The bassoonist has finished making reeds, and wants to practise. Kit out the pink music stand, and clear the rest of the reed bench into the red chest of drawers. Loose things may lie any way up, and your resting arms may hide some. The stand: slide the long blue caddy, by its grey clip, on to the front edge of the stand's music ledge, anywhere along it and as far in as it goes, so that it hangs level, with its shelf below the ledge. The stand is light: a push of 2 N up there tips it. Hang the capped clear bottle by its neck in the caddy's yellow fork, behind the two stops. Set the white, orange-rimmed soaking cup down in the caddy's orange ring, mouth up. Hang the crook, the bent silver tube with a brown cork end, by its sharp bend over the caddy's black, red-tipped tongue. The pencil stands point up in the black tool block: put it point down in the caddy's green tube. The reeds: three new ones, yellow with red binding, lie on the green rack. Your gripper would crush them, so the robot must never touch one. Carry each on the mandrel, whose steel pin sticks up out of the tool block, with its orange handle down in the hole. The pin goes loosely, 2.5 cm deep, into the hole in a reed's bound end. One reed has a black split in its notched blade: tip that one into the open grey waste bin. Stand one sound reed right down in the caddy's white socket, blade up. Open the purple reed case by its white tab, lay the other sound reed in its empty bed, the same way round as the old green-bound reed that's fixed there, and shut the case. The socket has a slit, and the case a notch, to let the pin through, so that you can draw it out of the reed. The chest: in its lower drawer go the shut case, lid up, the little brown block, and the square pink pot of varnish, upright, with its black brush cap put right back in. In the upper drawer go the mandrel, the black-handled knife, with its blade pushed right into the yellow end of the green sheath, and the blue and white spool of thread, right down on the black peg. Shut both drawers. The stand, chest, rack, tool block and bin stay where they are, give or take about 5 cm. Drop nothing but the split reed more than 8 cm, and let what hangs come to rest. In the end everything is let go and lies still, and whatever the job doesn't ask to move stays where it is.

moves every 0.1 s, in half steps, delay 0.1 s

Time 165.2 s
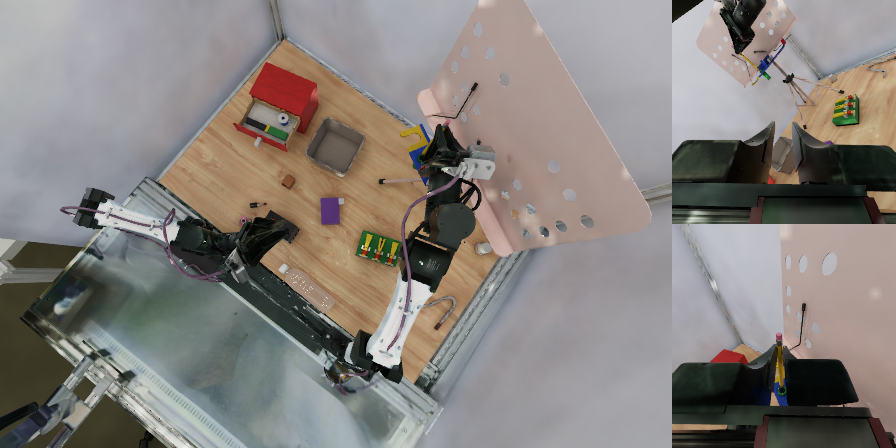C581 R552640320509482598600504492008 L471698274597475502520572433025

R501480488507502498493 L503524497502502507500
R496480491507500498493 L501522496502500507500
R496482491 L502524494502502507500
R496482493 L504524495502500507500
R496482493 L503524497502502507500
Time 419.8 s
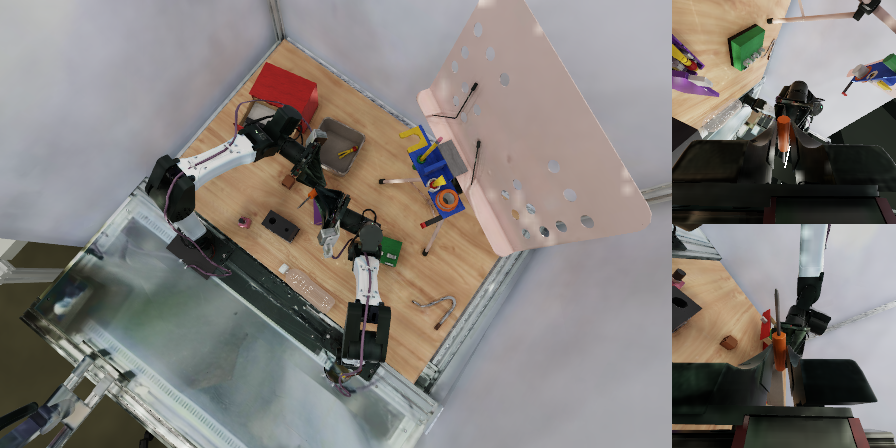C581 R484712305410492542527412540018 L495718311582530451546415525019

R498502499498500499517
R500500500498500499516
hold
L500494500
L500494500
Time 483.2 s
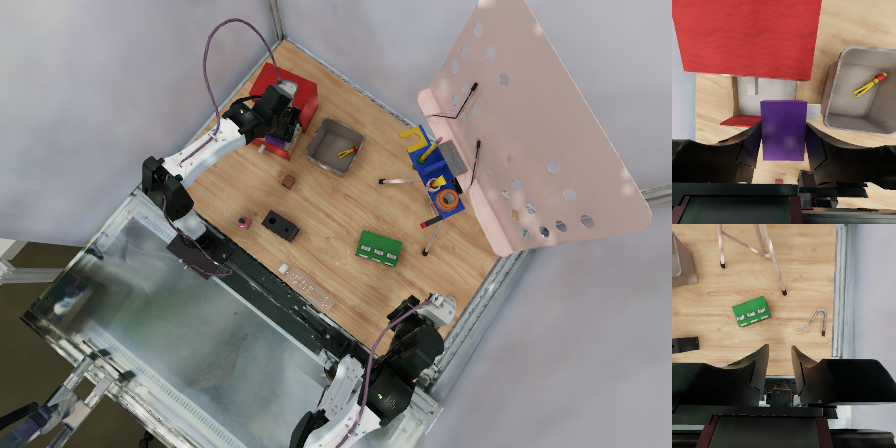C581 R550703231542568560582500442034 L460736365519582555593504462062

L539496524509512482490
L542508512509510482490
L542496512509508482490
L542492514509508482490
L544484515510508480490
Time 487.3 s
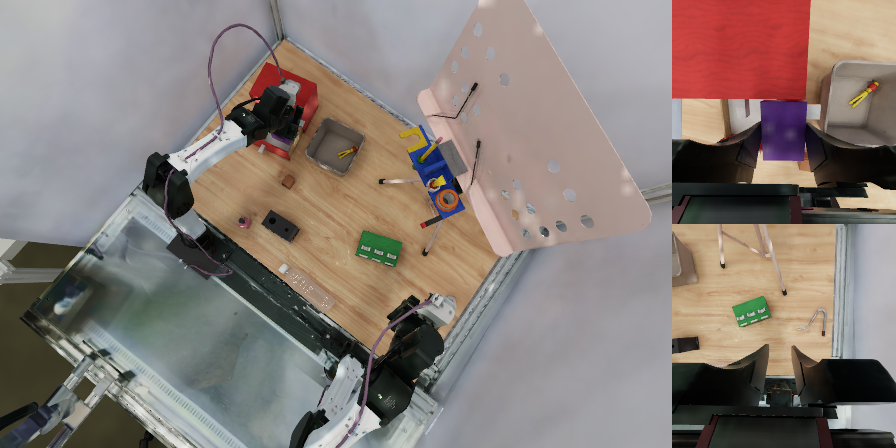C581 R550703231542568560582500442034 L465742369528576558591499458062

L493568488
L491568489
L482556499
L471544506
L459536511
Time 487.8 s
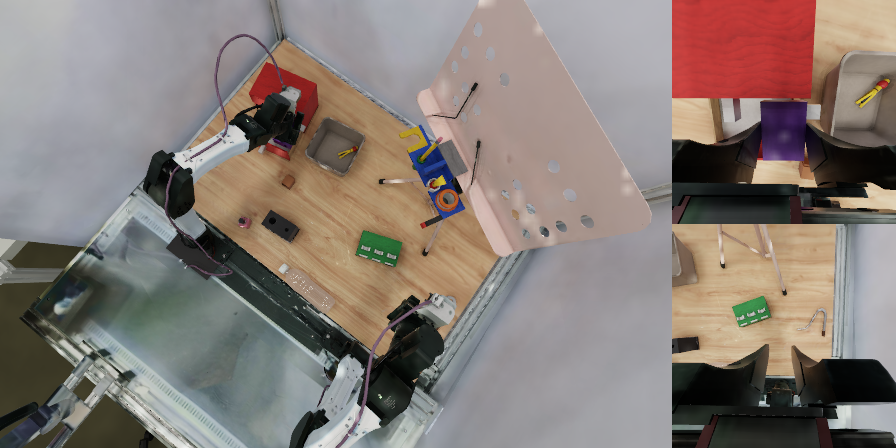C581 R550703231542568560582500442034 L465750368529577557590497457062

L450532514
L441532516
L444526513
L450526513
L454526509
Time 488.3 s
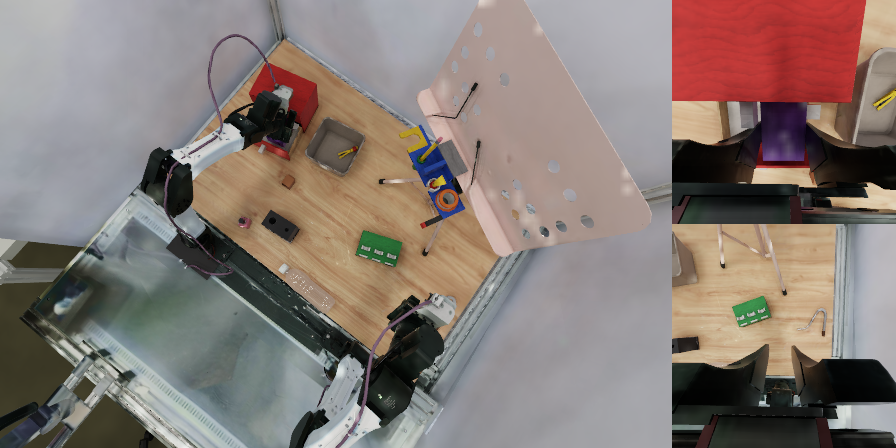C581 R550703231542568560582500442034 L458753372528577557591498458062

L465534506
L475540501
L484538497
L488540497
L487544496
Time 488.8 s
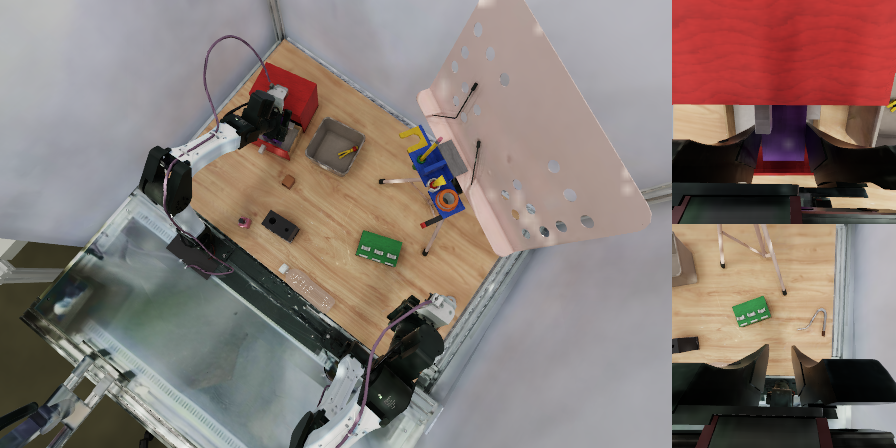C581 R550703231542568560582500442034 L455756374529576558591498458062

L485546494
L483546493
L483544493
L483544493
L484542491
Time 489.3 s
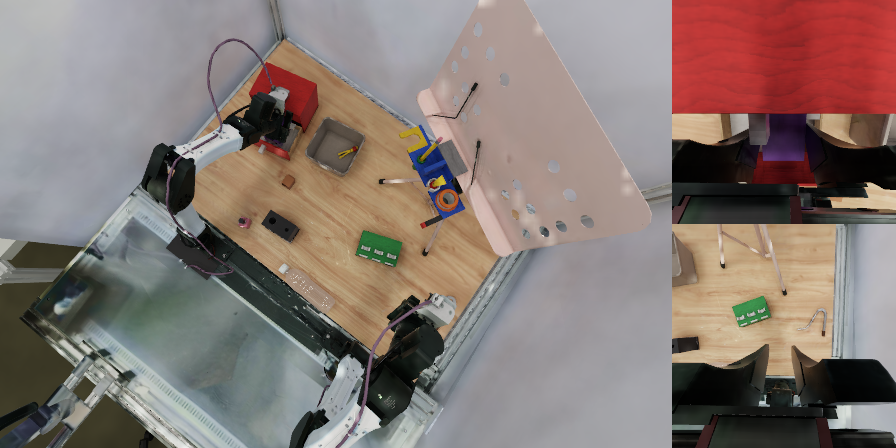C581 R550703231542568560582500442034 L455760375530576558590498457062

L482538491
L482532491
L482528491
L482528491
L482528491
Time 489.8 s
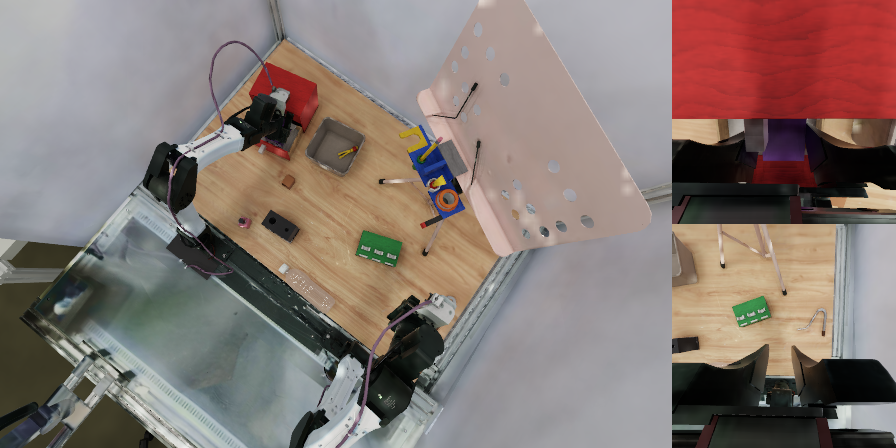C581 R550703231542568560582500442034 L455761375530576558590498457062

L482524491
L485518494
L485516494
L485516494
L485516494
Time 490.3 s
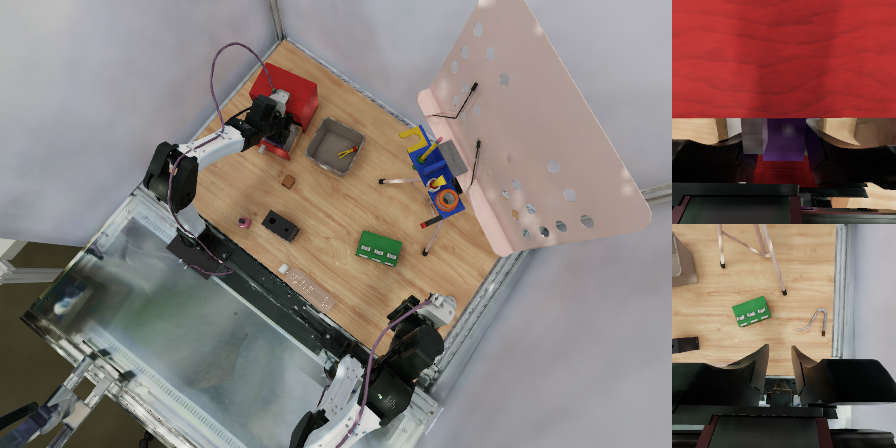C581 R550703231542568560582500442034 L455763374529576558590498457062

L485516494
L485516494
L485516494
L485516494
L485514494
L491510495
L497504497
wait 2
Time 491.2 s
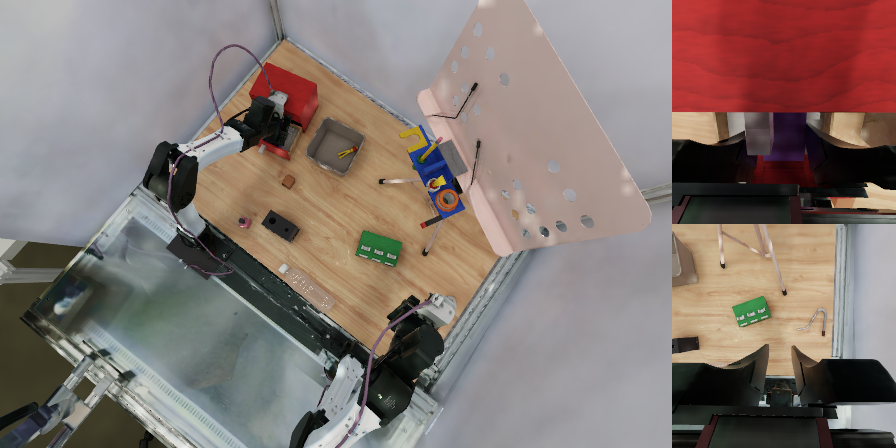C581 R550703231542568560582500442034 L453764373528577557591498458062

L501500498502500501516
L501500498502500501516
L501500498502500501515
L499502496
L498504491
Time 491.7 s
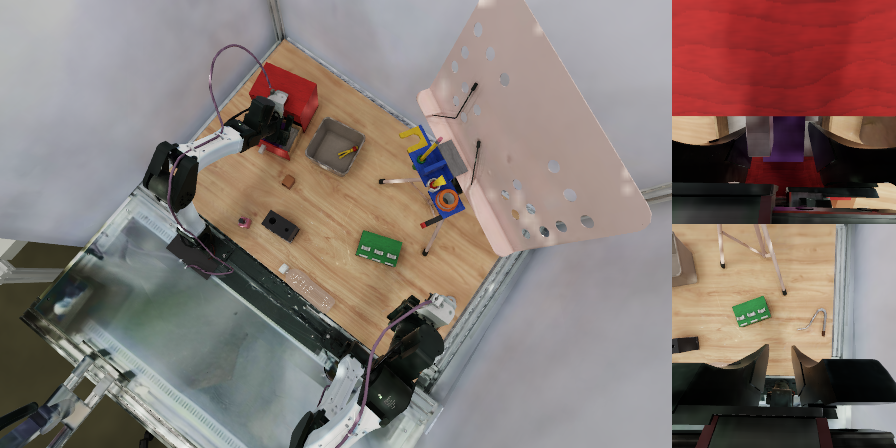C581 R550703231542568560582500442034 L454764374529576559590498457077

L497506489
L495508488
L492494479
L486482469
L480460455495500503500
L475434443
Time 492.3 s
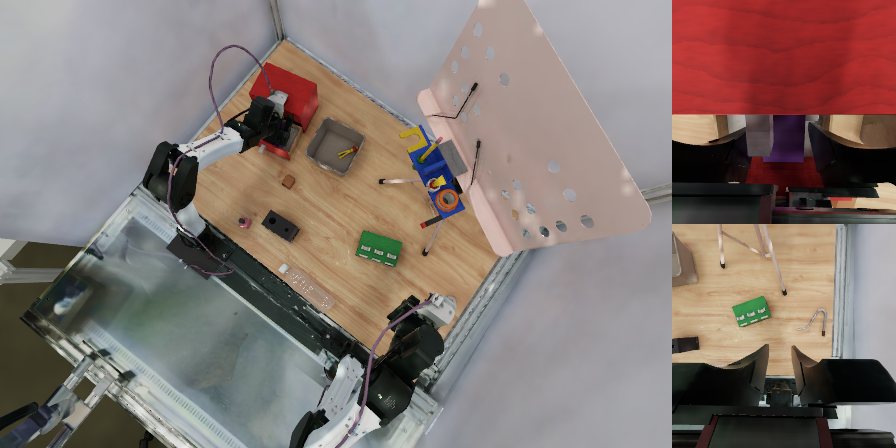C581 R550703231542568560582500442034 L453764374529576559590498457077

L481404436
L487392432498502501500
L493414417495504503500
L503432405494506505500
L504458424494504505500
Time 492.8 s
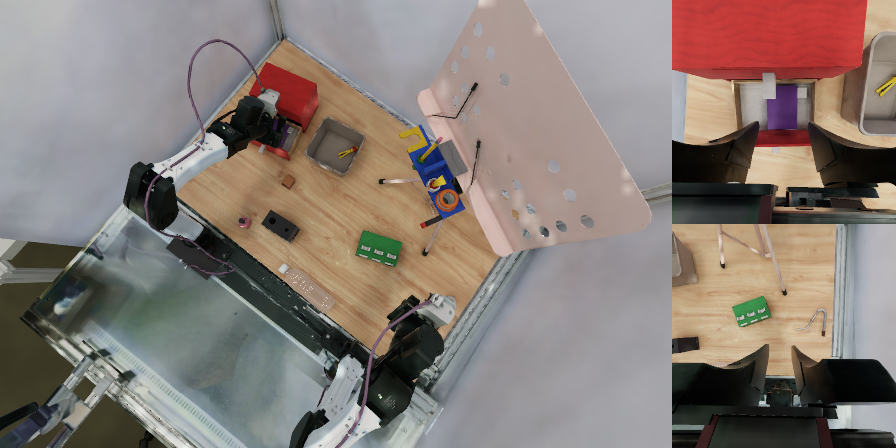C581 R550703231542568560582500442034 L451747366532573560589497455077

L498480416494500505500
L492500408494498505500
L492508393494500507500
L498506387497502503479
L500506394499500502479
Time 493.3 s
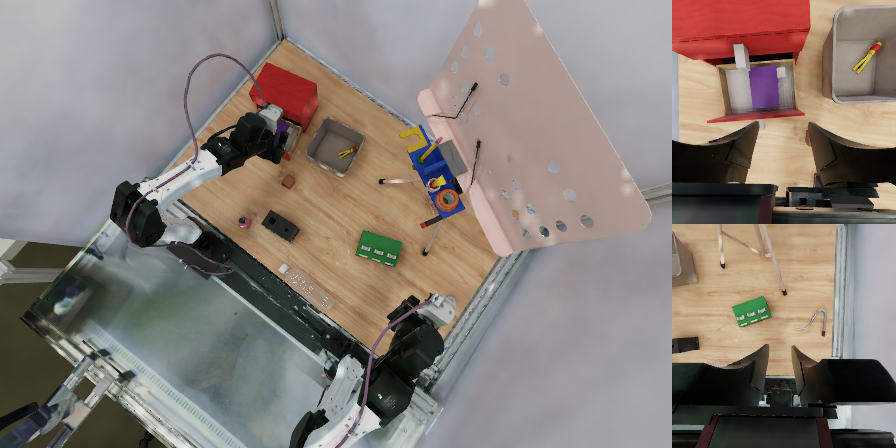C581 R550703231542568560582500442034 L454743351537572559586497449074

L494514398499498502485
L495524403501498502500
L496530407502496501500
L497532412504496499500
L499534427505494497500
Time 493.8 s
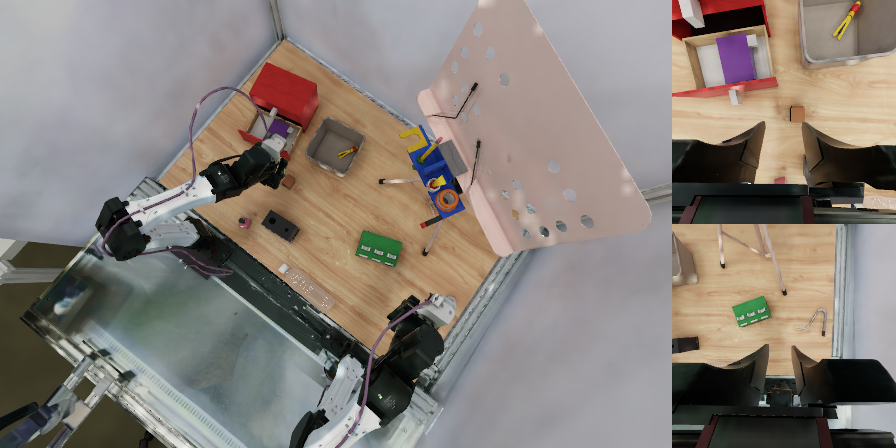C581 R550703231542568560582500442034 L456746331541572556582498443056

L498532443505492497500
L497530460505490497500
L496522472505490497500
L499518489505490497500
L499514504505490497500
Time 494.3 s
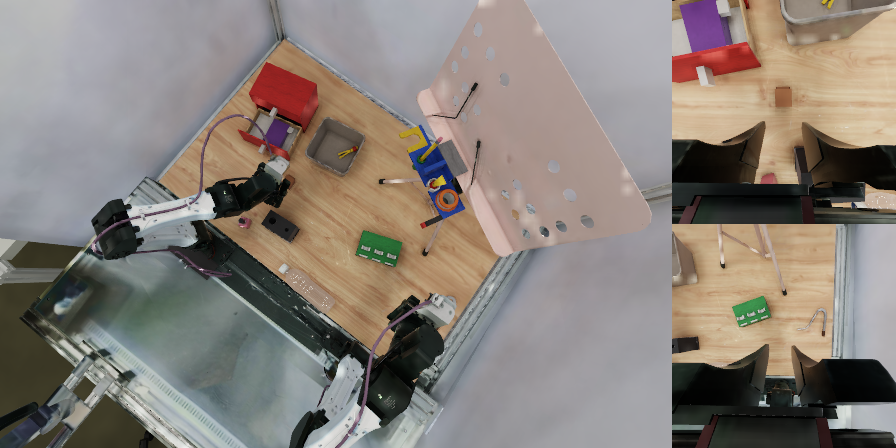C581 R550703231542568560582500442034 L457753320542571556581498441056

L500514513503490497500
L500518513502492501500
L499524510501492504500
L497526512501494504500
L494526513501494504500
